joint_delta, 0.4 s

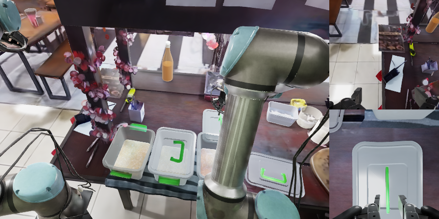R joints 83 -62 108 -135 -90 -6, 584 -269 106, 0 0 -100, 1 100 0, 34. L joints 108 -115 107 -110 -99 -164, 374 549 524, 47 -1 -88, 0 -100 2, 88. Camera -252 -71 899, 72 10 -69, 13 -99 0

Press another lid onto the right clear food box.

R501561514426500500500
